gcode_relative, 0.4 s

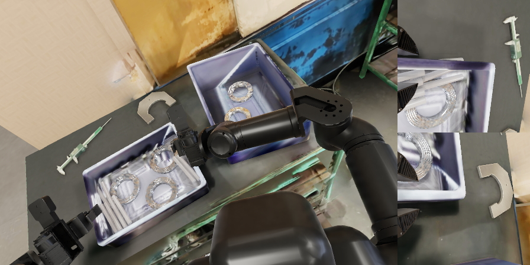R 530 181 81, 63 30 -72, 27 -95 -17, 37. L 338 505 108, 64 7 -76, 27 -95 14, 38. Camera -3 -1 875, 56 12 -82, -16 -95 -25

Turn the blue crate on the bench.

T1 G91 G1 X-5.3 Y-6.8 Z88.9 A0.0 B-0.1 C-0.1 S56.1
T2 G91 G1 X-7.6 Y2.6 Z88.9 A0.0 B-0.1 C0.3 S55.9
